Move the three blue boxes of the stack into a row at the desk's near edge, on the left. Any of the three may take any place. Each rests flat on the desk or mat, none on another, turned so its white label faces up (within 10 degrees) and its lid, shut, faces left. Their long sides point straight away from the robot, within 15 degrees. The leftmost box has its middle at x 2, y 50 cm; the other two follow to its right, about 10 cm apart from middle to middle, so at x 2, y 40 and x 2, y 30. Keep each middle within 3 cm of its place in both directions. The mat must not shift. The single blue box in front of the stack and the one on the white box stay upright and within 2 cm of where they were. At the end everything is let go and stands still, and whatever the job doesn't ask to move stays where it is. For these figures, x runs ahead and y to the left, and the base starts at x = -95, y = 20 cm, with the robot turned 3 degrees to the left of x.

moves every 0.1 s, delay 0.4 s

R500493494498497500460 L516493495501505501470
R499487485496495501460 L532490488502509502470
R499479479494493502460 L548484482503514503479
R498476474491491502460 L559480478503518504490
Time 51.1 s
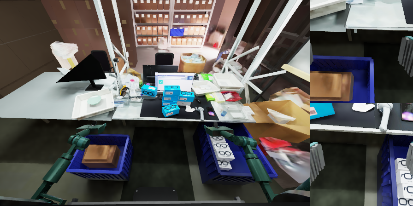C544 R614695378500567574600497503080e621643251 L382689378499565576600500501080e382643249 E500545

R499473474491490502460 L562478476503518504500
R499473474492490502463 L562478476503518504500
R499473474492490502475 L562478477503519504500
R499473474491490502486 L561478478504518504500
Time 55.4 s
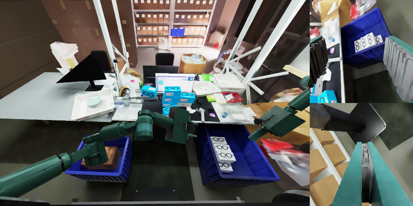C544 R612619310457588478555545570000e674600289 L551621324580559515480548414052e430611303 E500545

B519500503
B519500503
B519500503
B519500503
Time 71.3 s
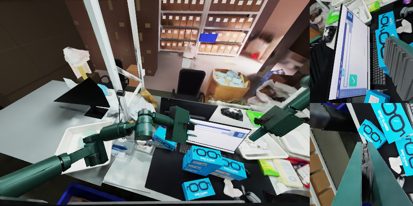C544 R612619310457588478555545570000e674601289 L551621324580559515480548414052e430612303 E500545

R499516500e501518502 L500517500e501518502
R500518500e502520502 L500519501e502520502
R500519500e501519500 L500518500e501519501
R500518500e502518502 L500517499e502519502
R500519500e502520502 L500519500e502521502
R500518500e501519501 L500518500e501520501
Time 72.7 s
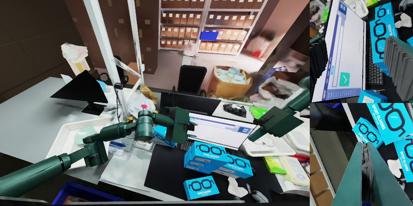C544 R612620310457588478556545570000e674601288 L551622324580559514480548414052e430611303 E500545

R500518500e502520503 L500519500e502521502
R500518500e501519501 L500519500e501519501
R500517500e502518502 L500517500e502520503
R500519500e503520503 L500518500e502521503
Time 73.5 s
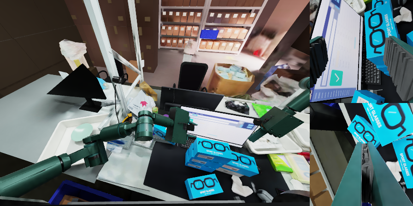C544 R612619310457588477556545570000e674600288 L551622324579559515480548414052e430611303 E500545

R500518500e501518501 L500518500e501519501
R500517500e502518502 L500517500e502519502
R500519501e502520502 L500519500e502521502
R500519500e501519501 L500519500e501519501
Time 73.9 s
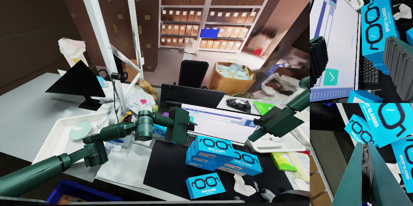C544 R612620310457588478556545570000e674601288 L551622324580559514480548414052e430611303 E500545

R500517500e502518502 L500517500e502519503
R500519500e502520503 L500518500e502521503
R500519500e501519501 L500518500e502520502
R500518500e501519500 L500518500e501519500
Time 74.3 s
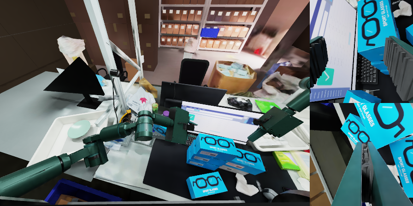C544 R612621311457588478556545570000e673601288 L551622324580559514480548414052e430612303 E500545

R500517500e502518502 L500517500e502519502
R500519500e502520502 L500519500e502520502
R500518500e501519501 L500518500e501519501
R500511500e502512502 L500511499e502513502
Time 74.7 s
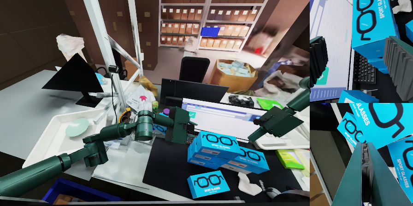C544 R612620311457588478556545570000e673601288 L551622324580559514480548414052e430611303 E500545

R500507500e502507502 L500507500e502509503
R500503500e502504502 L500503500e502505503
R500503500e502504503 L500503500e502505503
R500503500e503504503 L500503500e503506503
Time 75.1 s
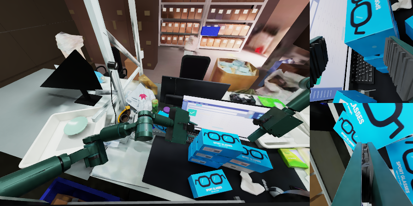C544 R612620310457588478556545570000e673600288 L551622324580559514480548414052e430610303 E500545

R500503500e503504503 L500503500e503507503
R500503500e504504504 L500503500e503507504
R500504500e502505502 L500504501e502505502
R500503500e501503501 L500503500e501503501
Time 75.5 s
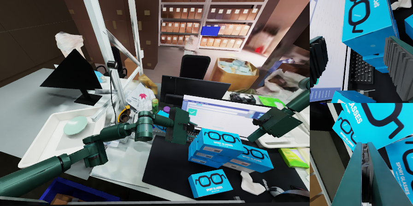C544 R612621311457588478556545570000e673602288 L551623324580559514480548414052e430612303 E500545

R500503500e501504501 L500503500e501504501
R500503500e501504501 L500503500e502504502
R500503500e502504502 L500503499e502505502
R500503500e502504502 L500503500e502505502
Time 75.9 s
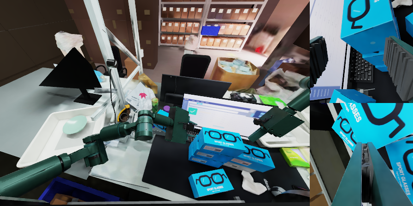C544 R612620310457588478556545570000e674601288 L551622324579559515480548414052e430611303 E500545

R500503500e503504503 L500503500e502505503
R500503500e503504503 L500503500e502506503
R500503500e503504503 L500503500e503506503
R501503500e501504501 L500503500e502504502
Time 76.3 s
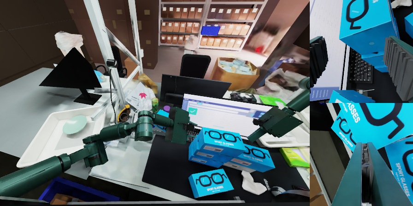C544 R612621311457588478556545570000e673601288 L551622324580559514480548414052e430612303 E500545

Re500501500 Le501500501
Re501501500 Le501501500
Re501501500 Le501501500
Re500501500 Le501500501
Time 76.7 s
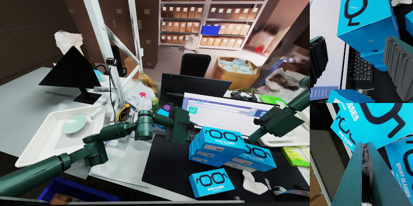C544 R612619310457588477556545570000e674600288 L551622324579559515480548414052e430611303 E500545

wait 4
R504509500499499501500 L507510501499501497500
R509518500 L513519501498502494500
R513529499498499500500 L516531501497503492500e490510496
R515535499498498500500 L519537501497503491500e490509497
R508538499 L512540502499502495500
R501539499 L507539499
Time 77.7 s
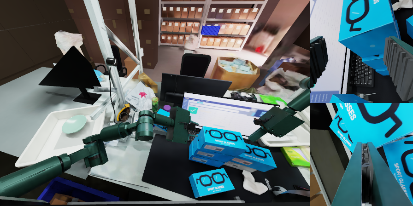C544 R614623311457587477554546570000e673603286 L554624324582555513481548414052e429612302 E500545

R497534500 L506533498
R495528500 L507528498
R493514501 L509514498e504495503
R493503501 L509503498e504491508
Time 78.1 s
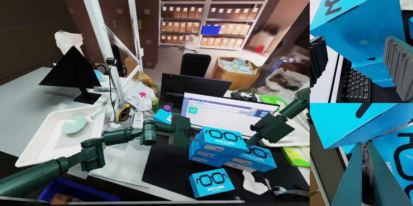C544 R618638311458587475553547571000e672609279 L559640325587549509482548414052e427616300 E500545

R494497502 L507496499
R494494502 L505493499
R495491501 L504490498
R496490501 L503488498
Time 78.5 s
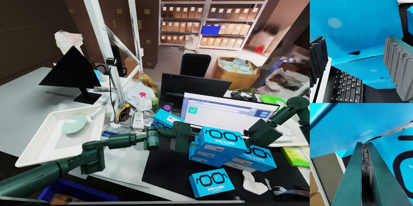C544 R616645311458587474554547570000e670612276 L562648324587549509482547414051e428616299 E500545

R498494501 L503492498e499494508
R498498501 L503496499e499495507
R498500501 L502496499
R498500501 L502496498
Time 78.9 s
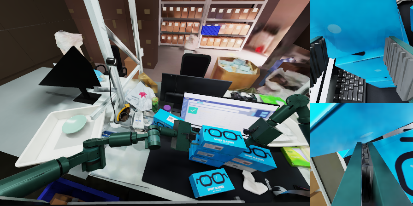C544 R615642310459587473554547570000e670612278 L562647325585551510481548414051e429614300 E500545

R498500501 L502497498
R498500501 L503497498
R498500501 L503497498
R498500501 L502497498
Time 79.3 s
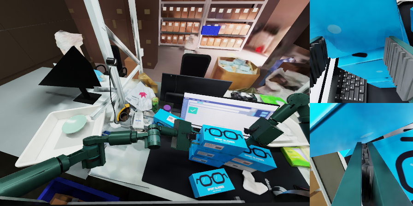C544 R615641310459587473554547570000e670610280 L562646325585551510481548414051e429613302 E500545

R497487500 L501484496
R496474499 L501472495
R480478504501494501500 L482476490492494500500
R465487509501488501500 L464485484485488502500
R456495513502486501500 L456495483482485502500e472522492
R453501514503486501500 L455501483482485502500e472522490
R451503514504486502500 L454505484482485502500
R450503514505485502500 L456504483481485500500
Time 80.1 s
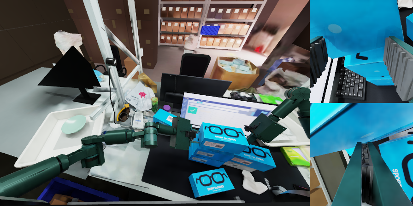C544 R608634311462587469548547574000e667607288 L554638321583554512488538408051e424616301 E500545

R449503513506485502500 L456504483481485499500
R448502513507485502500 L457504482481485499500
R446503512507485503500 L458505483481485498500
R446504512507485504500 L458505483482485496500
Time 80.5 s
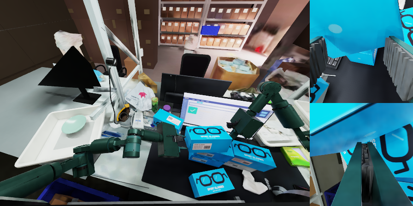C544 R590635316468589466532544584000e654607303 L535640313579560514509512401051e413626294 E500545

R445506511508485504500 L459507483482484495500
R444508510509484505500 L460509483482484495500e469518456
R443511510510483506500 L461512483483484494500
R442513509510484506500 L462514484484484494500
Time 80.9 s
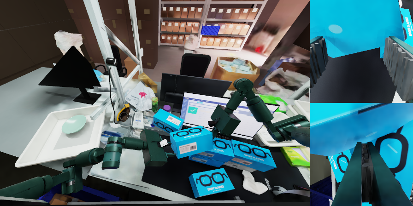C544 R569637322473591468511535593000e634609314 L517641305577562515530485406051e403635280 E500545

R443516508510484507500 L463517483485484493500
R444518507510483508500 L465519484486484492500
R445519505510484509500 L467521484487484492500
R445520504509484510500 L468522485488485492500e468486426
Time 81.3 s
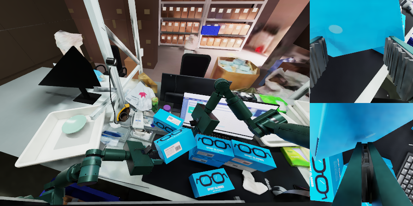C544 R546642327474593476487521597000e617610319 L500646297578559518548460421051e389641259 E500545

R446521503509484511500 L469522486489485491500e470479429
R446521503509484511500 L470522487490484491500
R446522501508484512500 L471522487490485490500
R446521500508484514500 L471522487490485489500
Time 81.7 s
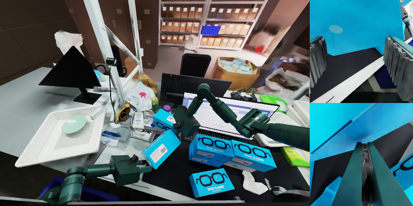C544 R524651331467593483462503592000e604612318 L487654290581554525557441442051e375639232 E500545

R446521500507485515500 L472522489492485489500
R446521499507485515500 L473521490492485489500
R446521498506485516500 L473521491493486489500
R446520497505485517500 L473520493494486488500
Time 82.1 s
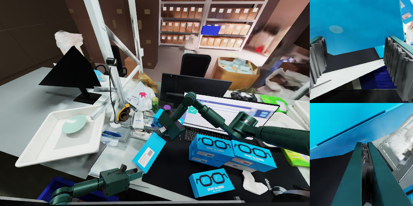C544 R501660334454588486442482580000e594614314 L475663284581546536557426464051e364628208 E500545

R457527497503489514500 L479528495495489490500
R467535497502492511500 L484536497497491493500
R483537496500496506500 L492537500499495496500
R494535496 L498536501
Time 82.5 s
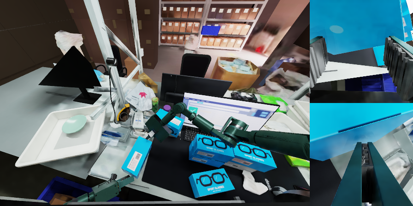C544 R479670334438577482432460561000e583616309 L464672280579537549550415482051e358620199 E500545

R499524498 L500524503
R499513498 L500513503
R499505498 L500506502
R500502497 L500502502
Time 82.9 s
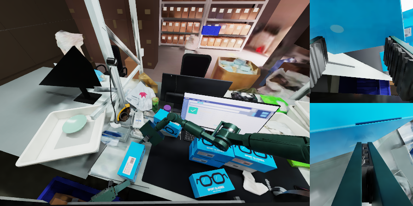C544 R470685334433571479432452555000e573615305 L460688279578533554546412488051e356620202 E500545

R500501497 L497502503
R500501498 L498500501
R500501498
R501501498
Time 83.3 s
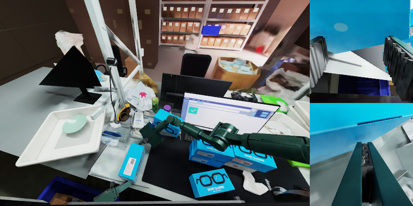C544 R470687334432570479433451556000e571614305 L461690279578532554545411488051e356623204 E500545

R501501497
R500501497
R500501498
R501502498
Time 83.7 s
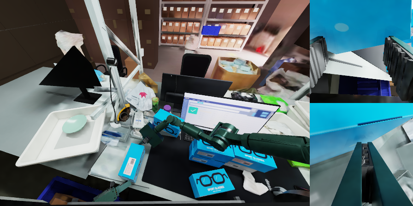C544 R470687334432570479433451556000e571614305 L461690279578532554545411488051e357623204 E500545

R501501497
R500501497
R500501498
R501501498
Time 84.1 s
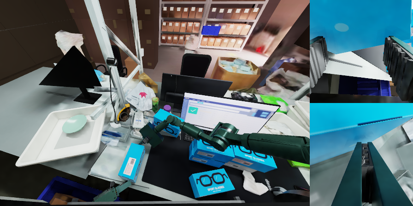C544 R470687334432570479433451556000e571614305 L461690279578532554545411488051e357623204 E500545

R501501498
R500501497
R501501501 L498500497
R502501505 L497500493
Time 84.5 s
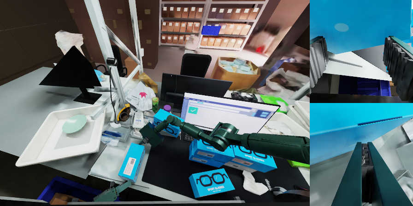C544 R470687334432570479433451556000e571614305 L461690279578532554545411488051e356623204 E500545

R505494507500499498500 L497492488501501501500
R508486510501499497500 L496485485503503502500
R514466505502498495500 L497465488507507505500
R521450498503497493500 L498448493511510508500
R529449494504495491500 L503447500514512510500
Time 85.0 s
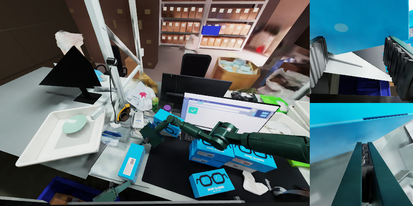C544 R471688333434571476431454556000e572613306 L459688277577532555545412487051e355620202 E500545

R535453494504495489500 L509454504515514511500
R542464495504495489500 L518469513516514511500
R547474495504495489500 L524482519517515511500
R550481494504496489500 L529490524517515511500
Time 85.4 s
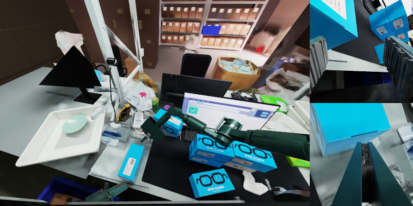C544 R479669333441577476425459552000e579612311 L460670274581533548551420468051e351615199 E500545

R551484494504496489500 L531493528517515511500
R552485494504495488500 L532494528517515511500
R551484494504495488500 L531494528517515511500
R551484494504496489500 L531494528517515511500
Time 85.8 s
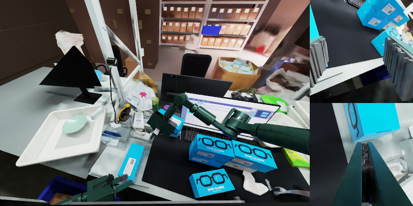C544 R498656331457587478416469544000e589608318 L469660281585537539553440440051e351621209 E500545

R551484494504496489500 L532494529518515511500
R551484494504495489500 L532494528518515511500
R551484493504495489500 L531495528517515511500
R551484493503496488500 L531494528517515511500
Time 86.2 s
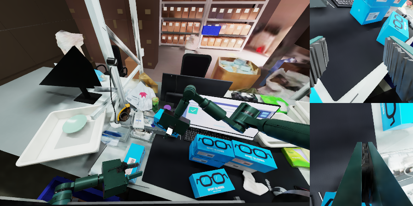C544 R519649329473594481409482537000e599604323 L482659292585543529545467417051e357633235 E500545

R551484494503496488500 L532493529517515511500
R554488494504496489500 L533492529517515511500
R557493493504496489500 L534490529517515511500
R557502493503496490500 L533488526515513509500
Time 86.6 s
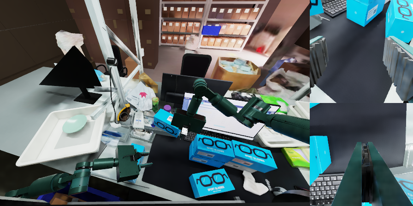C544 R541642326491598484405496530000e608599326 L494657303583551522528496404051e368636266 E500545

R556510494503496491500 L531486524513511508500
R556515494502497491500 L530486522512511508500
R555516495502498492500 L529485521512510507500
R554516494502497492500 L528485521511510507500
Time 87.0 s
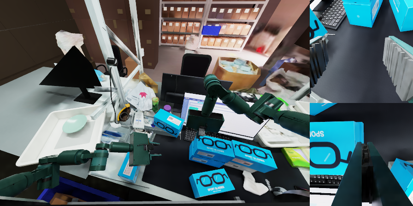C544 R564638324507599490403509524000e619596327 L508653315578560518506522403051e382629292 E500545

R555516494502497492500 L528486520511510508500
R532510497502499496500 L517491512507506504500
R510503499 L506497502
hold
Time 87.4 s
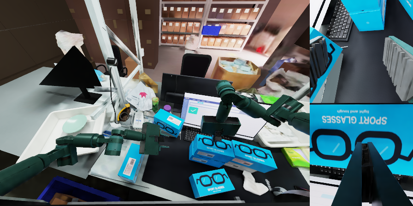C544 R587644321519598494404520520000e634595323 L520648324573566517488537408051e395618308 E500545

hold
hold
B498496501
B496491501
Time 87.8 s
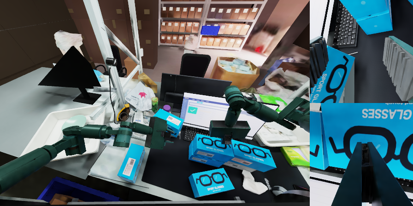C544 R595647320523597496405523519000e643595320 L524645327572567517482543411051e402611313 E500545

B495486500
B494483500
B494482500
B494482500
B494483500
B494483500
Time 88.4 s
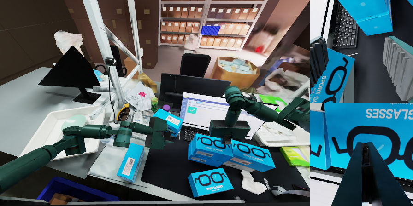C544 R595647320523597496405523519000e642595320 L524645327572567517482543411051e402611313 E500545

B494483500
B493482500
B493482500
B493482500
